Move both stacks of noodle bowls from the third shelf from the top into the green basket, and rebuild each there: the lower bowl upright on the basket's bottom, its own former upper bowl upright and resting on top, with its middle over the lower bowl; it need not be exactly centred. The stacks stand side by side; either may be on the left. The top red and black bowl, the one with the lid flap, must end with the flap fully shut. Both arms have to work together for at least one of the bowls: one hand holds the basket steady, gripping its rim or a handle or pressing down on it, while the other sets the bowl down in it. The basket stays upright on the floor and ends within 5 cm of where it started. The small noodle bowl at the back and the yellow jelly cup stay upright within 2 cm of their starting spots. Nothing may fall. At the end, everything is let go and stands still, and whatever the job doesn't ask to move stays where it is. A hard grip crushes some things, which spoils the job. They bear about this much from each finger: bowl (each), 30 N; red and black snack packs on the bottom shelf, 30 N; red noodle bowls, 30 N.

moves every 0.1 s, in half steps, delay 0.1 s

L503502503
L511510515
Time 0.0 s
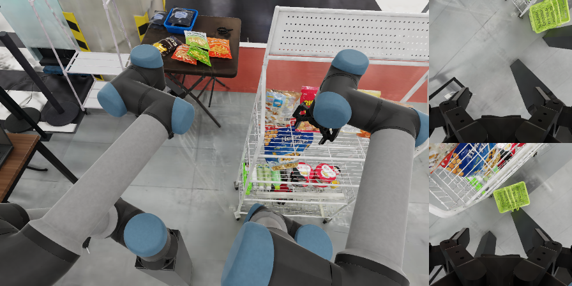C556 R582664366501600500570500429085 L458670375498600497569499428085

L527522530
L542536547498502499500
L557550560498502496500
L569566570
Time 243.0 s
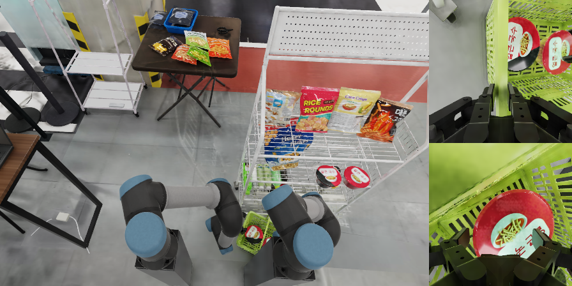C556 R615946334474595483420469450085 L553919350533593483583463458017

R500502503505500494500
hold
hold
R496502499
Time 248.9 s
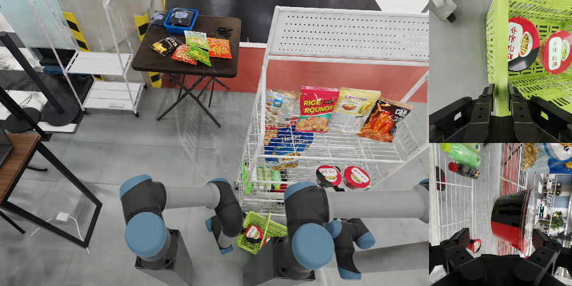C556 R659793371496542590498409542085 L553919350533593483583463458017

R497502532
R499504533
R497504532
R497504532
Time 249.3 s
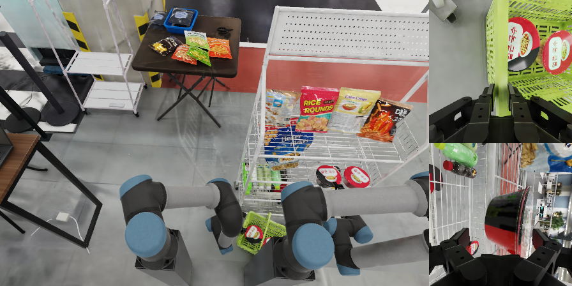C556 R659793377496542590498409542085 L553919350533593483583463458017

R497504529
R498504522
R498504519
R498504519
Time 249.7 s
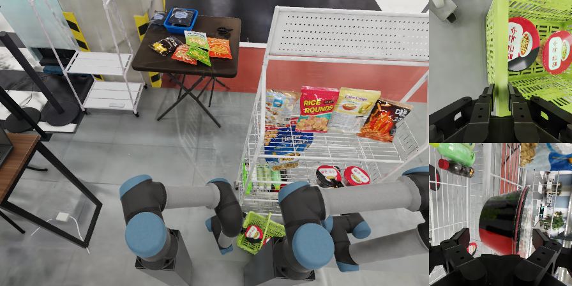C556 R659794381496542590498409542085 L553919350533593483583463458017

R498506522
R496506515
R497506513
R498506512
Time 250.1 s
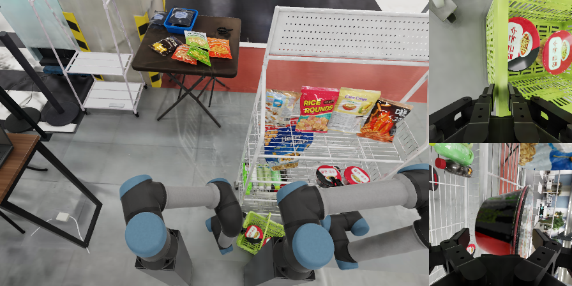C556 R659794384496542591498409542085 L553919350533593483583463458017

R499506514
R497506513
R496504507
R496504505
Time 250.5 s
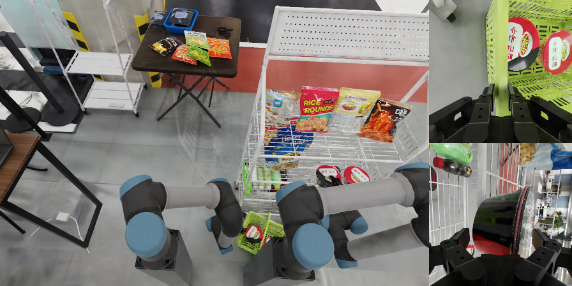C556 R659795386496542591498409542085 L553919350533593483583463458017

hold
R499502502500498500494
R500500500500498500494
R500498500500500500487
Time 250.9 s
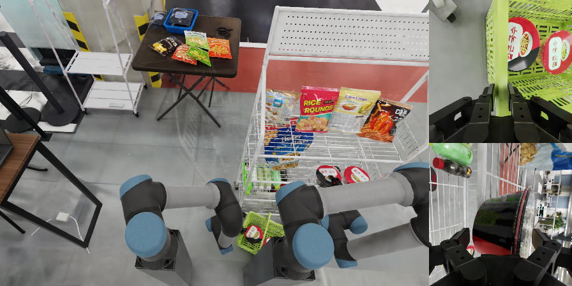C556 R659795386496542591498409542082 L553919350533593483583463458017

R502496501500500500493
R500498500500500500477
R500498500500500500484
R498490499501500498460
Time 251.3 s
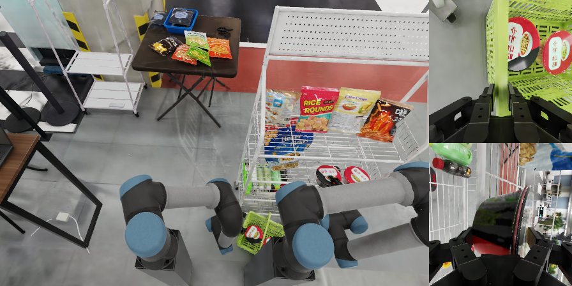C556 R659795386496542591498409542070 L553919350533593483583463458017

R500482497503500500460
R501474496503500500460
R504474495504500501460
R504482498
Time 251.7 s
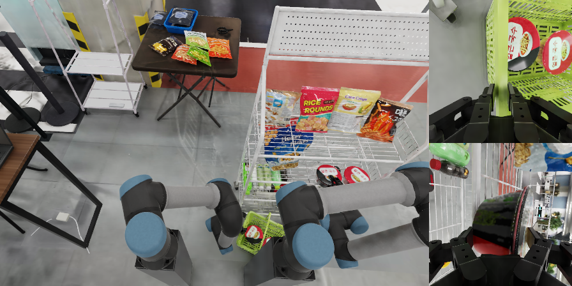C556 R658792386496541591498409541069 L553919350533593483583463458017

R504490498
R503496500
R503496500
R503496500
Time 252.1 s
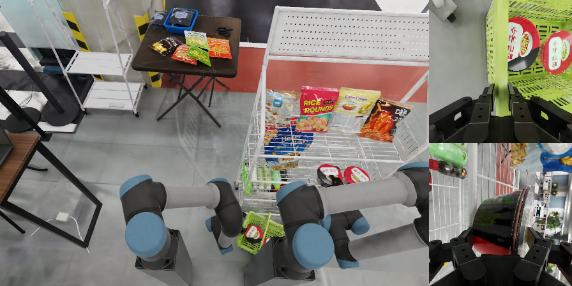C556 R659791385496540592499408540069 L553919350533593483583463458017

R503496500
hold
hold
hold
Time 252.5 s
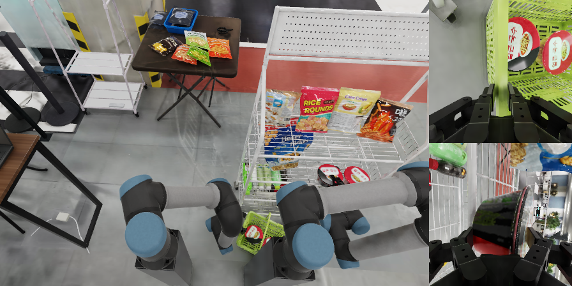C556 R659790385496540592498408540069 L553919350533593483583463458017

hold
R500492490
R499484479
R500470462496498499490
R502464453494496501490
R504452441490492500490
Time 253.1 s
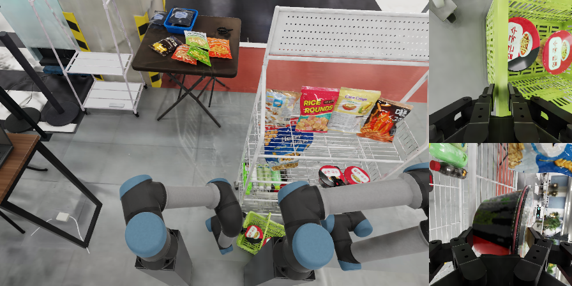C556 R659786380494542591498409542069 L553919350533593483583463458017

R505446434490492500490
R504438426487490497490
R504438423488490498490
R503440427490490497490
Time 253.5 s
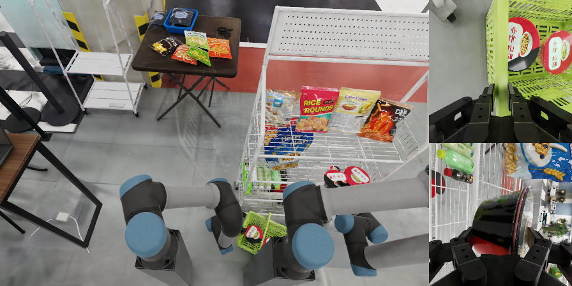C556 R660775367489548587495412547069 L553919350533593483583463458017

R502444432490490497490
R500454443491492498490
R499462450493494499490
R499480473
